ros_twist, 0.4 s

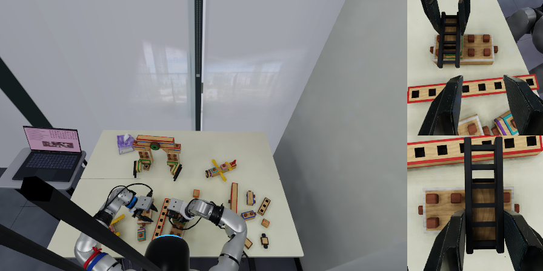R 282 6 89, 14 47 -87, 96 -29 0, 31. L 267 115 147, -21 -68 -70, -95 30 0, 40. Camera -62 -68 1000, 68 -4 -73, -3 -100 2

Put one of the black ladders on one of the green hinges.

right_twist: {linear: {x: -0.005, y: -0.013, z: -0.036}, angular: {x: -0.07, y: 0.04, z: -0.03}}
right_gripper: {position: 0.000}
left_twist: {linear: {x: 0.000, y: 0.000, z: 0.000}, angular: {x: 0.00, y: 0.00, z: 0.00}}
left_gripper: {position: 0.040}
